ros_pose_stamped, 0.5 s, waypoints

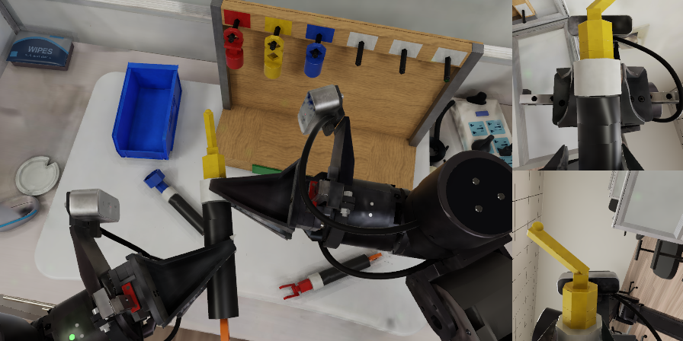R 252 53 461, -3 100 6, 19 6 -98, 26. L 203 45 446, 66 -75 7, -18 -6 98, 36. Camera 120 1 817, 40 8 -91, 19 -98 0
right_pose: {position: {x: 0.2522, y: 0.0534, z: 0.4614}, orientation: {x: -0.683, y: -0.077, z: -0.058, w: 0.724}}
right_gripper: {position: 0.0257}
left_pose: {position: {x: 0.2027, y: 0.0451, z: 0.4462}, orientation: {x: 0.657, y: 0.182, z: 0.317, w: 0.659}}
left_gripper: {position: 0.0359}

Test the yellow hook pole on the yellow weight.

right_pose: {position: {x: 0.2613, y: 0.0566, z: 0.4633}, orientation: {x: -0.683, y: -0.076, z: -0.058, w: 0.724}}
right_gripper: {position: 0.0000}
left_pose: {position: {x: 0.2023, y: 0.0470, z: 0.4501}, orientation: {x: 0.653, y: 0.181, z: 0.317, w: 0.663}}
left_gripper: {position: 0.0000}
